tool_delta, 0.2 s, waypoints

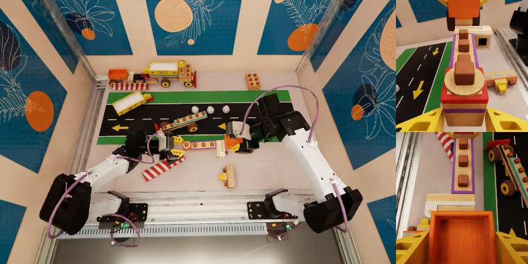R 126 704 371, -69 72 10, -5 -19 98, 52. L -63 766 374, 98 20 8, 4 18 -98, 31. Camera 943, 0 87 50, 100 0 0

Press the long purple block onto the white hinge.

R509498503503506498459 L503506500501500501469
